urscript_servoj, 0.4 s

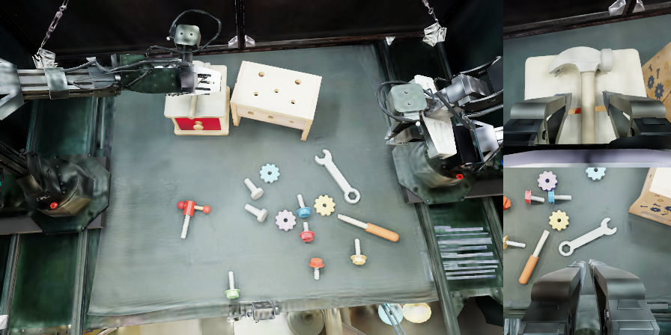R joints -3 -52 44 2 72 -3, 0 -278 233, -1 42 -91, 100 0 -1, 3. L joints 20 5 24 41 50 -84, 235 125 125, 56 -9 -82, -17 -99 0, 36. Camera -244 20 825, 33 -2 -94, -8 -100 0
servoj([-0.0586, -0.9045, 0.7690, 0.0410, 1.2517, -0.0452]) # right
rq_move(243) # right
servoj([0.3410, 0.0835, 0.4121, 0.7101, 0.8811, -1.4725]) # left
rq_move(111) # left

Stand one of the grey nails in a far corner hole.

servoj([-0.0206, -0.8422, 0.7359, 0.0151, 1.2403, -0.1197]) # right
rq_move(83) # right
servoj([0.3377, 0.0635, 0.3813, 0.6865, 0.9233, -1.4315]) # left
rq_move(108) # left
